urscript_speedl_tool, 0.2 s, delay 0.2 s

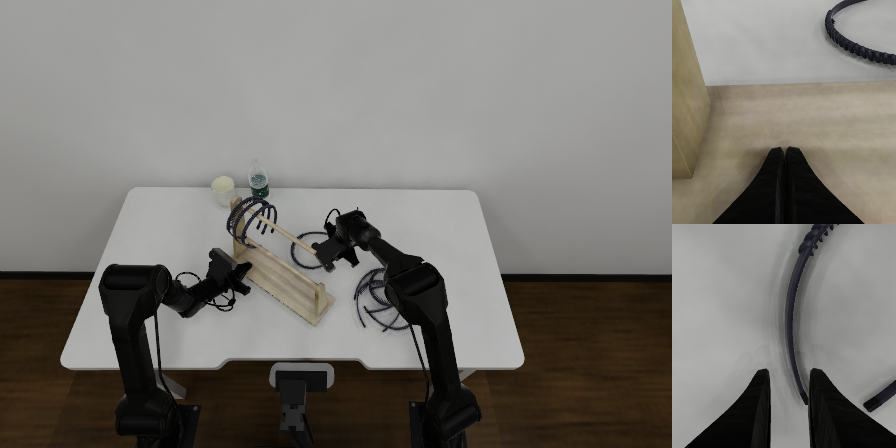R 24 941 549, -14 97 19, -58 -23 78, 20. L -239 961 514, 53 45 71, 80 0 -60, 0. Camera 982, 2 82 57, 100 -2 0

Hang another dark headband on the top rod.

speedl(in_tool([0.005, -0.012, 0.047, 0.00, -0.01, 0.00]), a=5) # right
rq_move(206) # right
speedl(in_tool([0.000, 0.000, 0.000, -0.01, 0.02, -0.02]), a=5) # left
rq_move(255) # left
